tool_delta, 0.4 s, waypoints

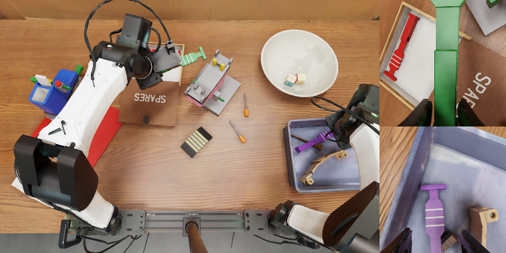R 469 702 209, 43 88 18, 34 3 -94, 42. L -97 638 371, 19 90 40, 40 30 -87, 20. Camera 816, 1 95 30, 100 -1 0

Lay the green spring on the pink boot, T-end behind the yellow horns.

R500500500500500500501 L549543451507498460480
